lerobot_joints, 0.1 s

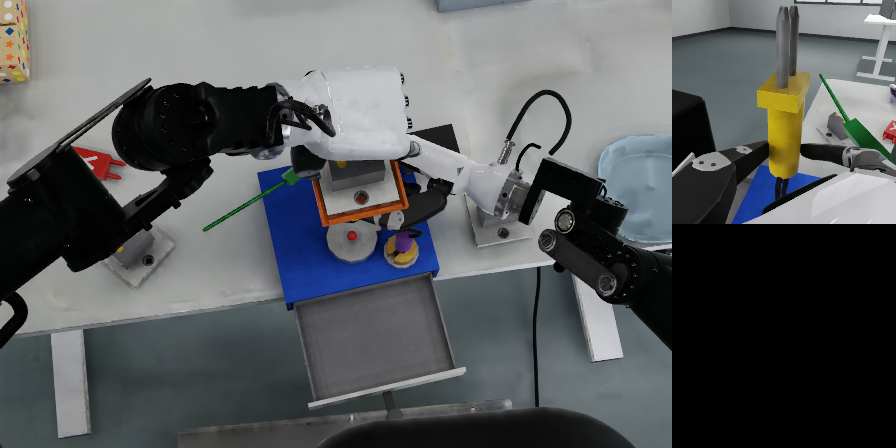R joints 49 -12 18 44 -64 13 36, 415 0 177, -42 90 -14, 91 42 2, 21, tips -15 123 191, -16 172 200, -26 128 150, -48 134 144, -69 139 137. L joints -89 23 -15 -77 120 -26 -34, 413 -2 311, -21 -4 -98, 18 -98 0, 71, tips 57 110 194, 58 201 201, 60 136 146, 80 139 136, 101 145 128. Camera 95 35 1181, 29 -1 -96, -5 -100 0
{"right_j1.pos": 48.5, "right_j2.pos": -11.9, "right_j3.pos": 18.4, "right_j4.pos": 43.5, "right_j5.pos": -64.3, "right_j6.pos": 12.6, "right_j7.pos": 36.4, "right_grip.pos": 22, "right_thumb_x.pos": -14.8, "right_thumb_y.pos": 123.4, "right_thumb_z.pos": 191.2, "right_index_x.pos": -16.2, "right_index_y.pos": 172.3, "right_index_z.pos": 200.4, "right_middle_x.pos": -26.3, "right_middle_y.pos": 127.7, "right_middle_z.pos": 149.8, "right_ring_x.pos": -47.8, "right_ring_y.pos": 134.2, "right_ring_z.pos": 143.6, "right_little_x.pos": -68.8, "right_little_y.pos": 139.5, "right_little_z.pos": 137.5, "left_j1.pos": -89.3, "left_j2.pos": 23.2, "left_j3.pos": -14.9, "left_j4.pos": -77.2, "left_j5.pos": 119.8, "left_j6.pos": -25.8, "left_j7.pos": -33.8, "left_grip.pos": 74, "left_thumb_x.pos": 56.9, "left_thumb_y.pos": 109.9, "left_thumb_z.pos": 193.7, "left_index_x.pos": 58.1, "left_index_y.pos": 200.7, "left_index_z.pos": 200.9, "left_middle_x.pos": 59.8, "left_middle_y.pos": 135.5, "left_middle_z.pos": 146.3, "left_ring_x.pos": 79.8, "left_ring_y.pos": 139.4, "left_ring_z.pos": 136.4, "left_little_x.pos": 100.7, "left_little_y.pos": 144.7, "left_little_z.pos": 128.5}

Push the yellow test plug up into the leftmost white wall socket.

{"right_j1.pos": 48.5, "right_j2.pos": -11.9, "right_j3.pos": 18.4, "right_j4.pos": 43.5, "right_j5.pos": -64.3, "right_j6.pos": 12.6, "right_j7.pos": 36.4, "right_grip.pos": 3, "right_thumb_x.pos": -14.8, "right_thumb_y.pos": 123.0, "right_thumb_z.pos": 191.3, "right_index_x.pos": -16.2, "right_index_y.pos": 172.3, "right_index_z.pos": 200.4, "right_middle_x.pos": -26.3, "right_middle_y.pos": 127.7, "right_middle_z.pos": 149.8, "right_ring_x.pos": -47.8, "right_ring_y.pos": 134.2, "right_ring_z.pos": 143.6, "right_little_x.pos": -68.8, "right_little_y.pos": 139.5, "right_little_z.pos": 137.5, "left_j1.pos": -89.8, "left_j2.pos": 23.1, "left_j3.pos": -12.6, "left_j4.pos": -76.4, "left_j5.pos": 119.0, "left_j6.pos": -23.9, "left_j7.pos": -33.2, "left_grip.pos": 70, "left_thumb_x.pos": 56.9, "left_thumb_y.pos": 109.8, "left_thumb_z.pos": 193.7, "left_index_x.pos": 58.1, "left_index_y.pos": 200.8, "left_index_z.pos": 200.8, "left_middle_x.pos": 59.8, "left_middle_y.pos": 135.5, "left_middle_z.pos": 146.3, "left_ring_x.pos": 79.8, "left_ring_y.pos": 139.4, "left_ring_z.pos": 136.4, "left_little_x.pos": 100.7, "left_little_y.pos": 144.7, "left_little_z.pos": 128.5}
